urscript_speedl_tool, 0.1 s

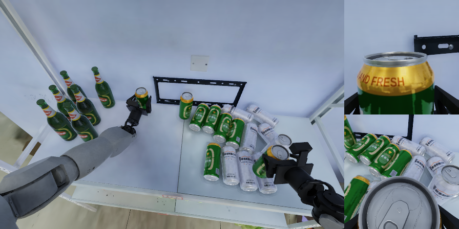R 351 542 244, -5 50 86, 100 -1 7, 67. L -151 650 631, 29 -27 92, 96 3 -29, 78. Base. Head 8 52. Camera 767, 0 79 62, 100 0 0

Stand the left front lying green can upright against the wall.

speedl(in_tool([0.000, 0.000, 0.000, 0.00, 0.00, 0.00]), a=5) # right
rq_move(182) # right
speedl(in_tool([0.000, 0.000, 0.000, 0.00, 0.00, 0.00]), a=5) # left
rq_move(25) # left
set_base([0.000, 0.000, 0.00])
set_head([0.00, 0.00])
